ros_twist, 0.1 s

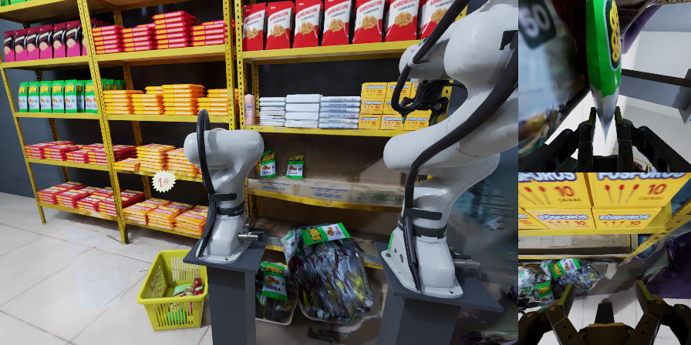R 348 -365 935, 47 0 -88, -3 -100 -2, 91. L 129 193 225, -10 -93 -36, 10 -37 93, 32. Camera -731 19 1032, 93 22 -29, 23 -97 -1

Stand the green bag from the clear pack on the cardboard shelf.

right_twist: {linear: {x: 0.000, y: 0.000, z: 0.000}, angular: {x: 0.00, y: 0.00, z: 0.00}}
right_gripper: {position: 0.091}
left_twist: {linear: {x: -0.001, y: -0.006, z: 0.009}, angular: {x: 0.00, y: 0.00, z: 0.00}}
left_gripper: {position: 0.037}
